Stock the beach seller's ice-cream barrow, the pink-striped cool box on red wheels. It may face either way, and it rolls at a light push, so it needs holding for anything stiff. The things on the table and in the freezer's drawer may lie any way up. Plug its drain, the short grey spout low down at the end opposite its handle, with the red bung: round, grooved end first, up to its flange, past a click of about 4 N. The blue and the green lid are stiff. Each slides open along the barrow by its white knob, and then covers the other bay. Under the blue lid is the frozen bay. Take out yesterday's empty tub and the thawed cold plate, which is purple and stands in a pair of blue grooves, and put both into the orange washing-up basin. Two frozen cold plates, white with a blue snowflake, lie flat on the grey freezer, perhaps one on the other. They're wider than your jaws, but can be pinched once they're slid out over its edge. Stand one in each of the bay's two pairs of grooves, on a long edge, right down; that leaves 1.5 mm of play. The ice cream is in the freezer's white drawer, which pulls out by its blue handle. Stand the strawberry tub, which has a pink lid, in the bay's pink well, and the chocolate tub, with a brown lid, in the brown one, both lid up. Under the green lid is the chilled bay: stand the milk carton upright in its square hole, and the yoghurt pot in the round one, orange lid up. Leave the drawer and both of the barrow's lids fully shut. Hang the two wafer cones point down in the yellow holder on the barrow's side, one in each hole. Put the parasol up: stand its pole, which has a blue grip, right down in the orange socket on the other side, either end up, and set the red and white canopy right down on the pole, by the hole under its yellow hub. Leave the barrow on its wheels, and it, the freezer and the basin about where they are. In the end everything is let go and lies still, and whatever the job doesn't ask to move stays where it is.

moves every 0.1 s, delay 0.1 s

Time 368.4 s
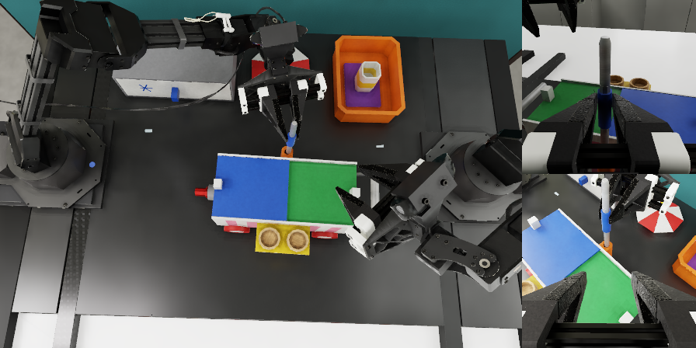C575 R533634285444553564574497567047 L514646304519500402402502481013

L501520501
L501519501
L500519501
L500520501
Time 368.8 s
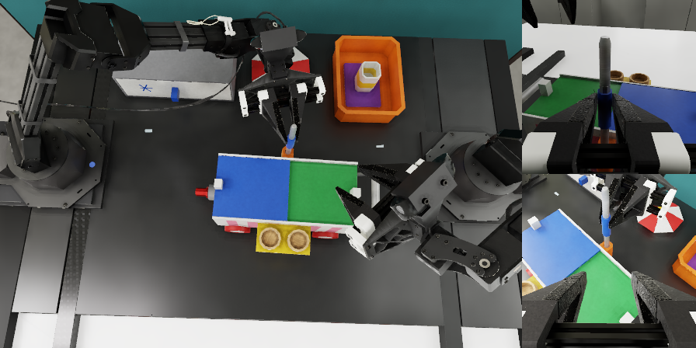C575 R533634285444553564574497567047 L514648304519501402402502481013

L500521501
L500518501
L500515501
L500512501
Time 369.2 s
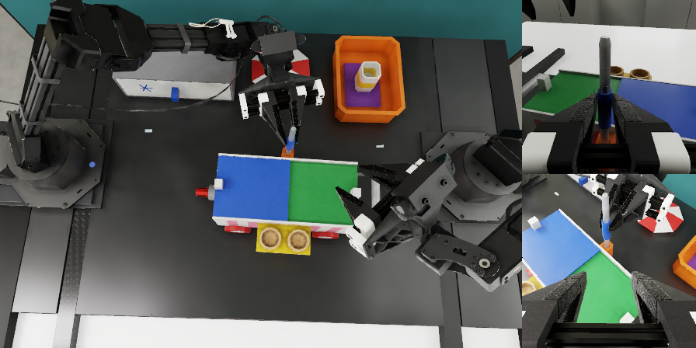C575 R533634285444553564574497567047 L514650304519501402402502481013

L500513501
L500513501
L500513501
L500509501
L499505500
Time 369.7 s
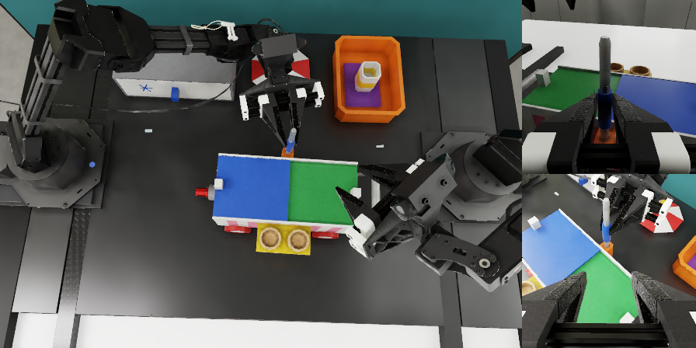C575 R533634285444553564574497567047 L514653304519500402402500481013

L499503500
L499502500
hold
hold
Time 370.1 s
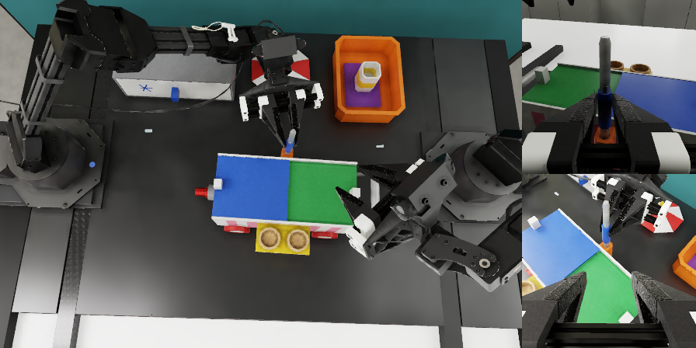C575 R533634285444553564574497567047 L514654304519500402402500481013

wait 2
L500500501500499500516
L500500500500500500516
L500499500500500500513
hold
